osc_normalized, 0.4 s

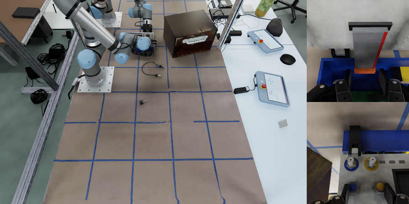R 396 -96 139, 6 81 -58, -100 7 0, 56. L 384 -47 33, -5 -64 -76, -100 7 0, 47. Camera 436 -1136 1006, 0 49 -87, 100 -1 0

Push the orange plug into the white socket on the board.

[0.000, 0.000, 0.000, 0.000, 0.000, 0.000, 0.63, -0.001, 0.010, 0.003, 0.000, 0.006, 0.004, 0.87]
